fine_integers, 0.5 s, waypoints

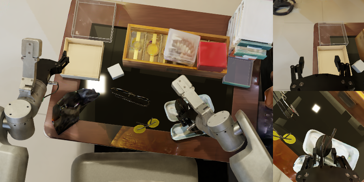R 314 -163 59, 34 24 -91, 58 -81 0, 34. L 465 227 173, 80 -12 -58, -15 -99 0, 69. Camera 159 -9 1157, 19 0 -98, -2 -100 0
31428,-16287,5946,-28060,-9028,-6213,3409,46463,22721,17299,27294,-2019,14042,6940

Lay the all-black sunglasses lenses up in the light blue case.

31649,-15634,10786,-25847,-6510,-6947,2755,42334,19957,18670,23969,-2559,13694,6940
